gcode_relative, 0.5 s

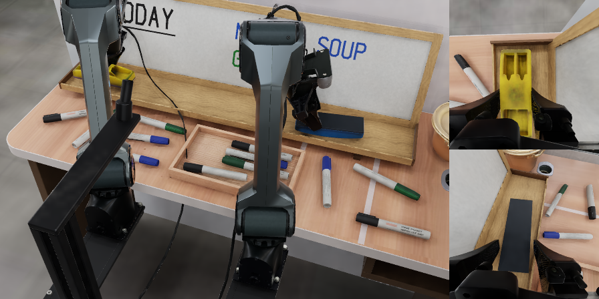R 359 -156 71, 12 -52 -85, -97 -26 2, 66. L 346 378 64, -3 26 -97, 100 4 -2, 48. Camera -516 -281 765, 68 27 -68, 36 -93 0

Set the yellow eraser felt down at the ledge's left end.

T1 G91 G1 X1.6 Y-7.1 Z-10.8 A0.0 B0.0 C0.0 S65.1
T2 G91 G1 X0.0 Y-0.5 Z-1.3 A-0.2 B0.2 C0.0 S63.1
